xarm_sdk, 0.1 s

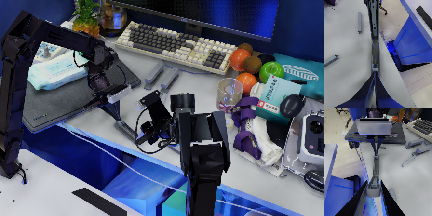R 276 17 101, 21 81 -55, 97 -25 0, 23. L 310 147 39, -18 -63 -76, -96 27 0, 0. Camera -461 -510 1024, 61 39 -69, 54 -84 0
right.set_servo_cartesian([276.1, 16.8, 101.0, 179.8, -56.5, 75.4])
right.set_gripper_position(218)
left.set_servo_cartesian([310.0, 147.1, 39.2, 179.8, -40.7, -105.5])
left.set_gripper_position(0)

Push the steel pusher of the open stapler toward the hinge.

right.set_servo_cartesian([267.4, -7.8, 66.2, 181.4, -52.3, 73.6])
right.set_gripper_position(179)
left.set_servo_cartesian([309.8, 149.8, 36.5, 179.7, -39.6, -105.3])
